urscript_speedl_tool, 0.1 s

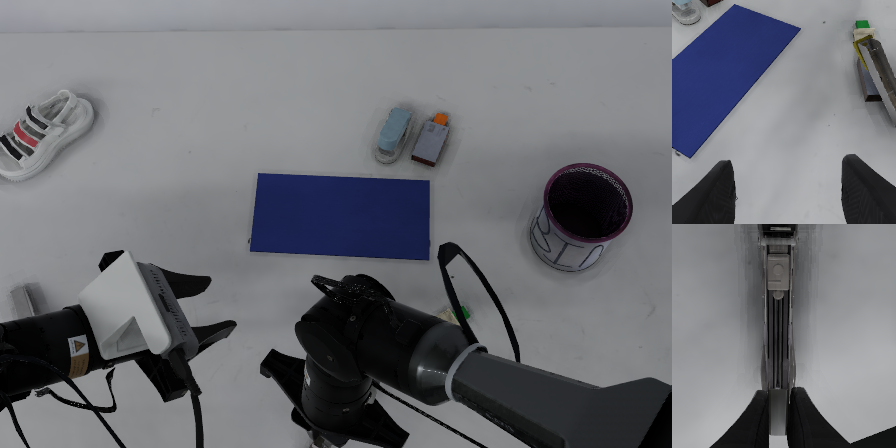R -10 821 180, -9 99 -14, 84 0 -54, 7. L -120 748 277, 73 54 42, 49 0 -87, 44. Camera 868, 0 90 44, 100 0 0

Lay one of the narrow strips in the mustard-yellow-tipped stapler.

speedl(in_tool([0.000, 0.000, 0.000, 0.00, 0.00, 0.00]), a=5) # right
rq_move(249) # right
speedl(in_tool([0.000, 0.000, 0.000, 0.00, 0.00, 0.00]), a=5) # left
rq_move(129) # left
